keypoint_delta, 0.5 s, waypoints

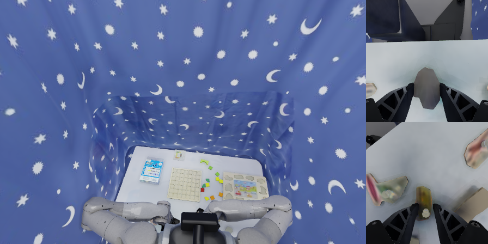R 177 1223 225, 0 100 0, -76 0 65, 25. L -57 1222 206, 9 100 -4, -99 9 14, 34. Camera 1242, 2 77 64, 100 -2 0

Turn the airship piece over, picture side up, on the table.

R519460538449495462449489475 L489460536578497489558472494
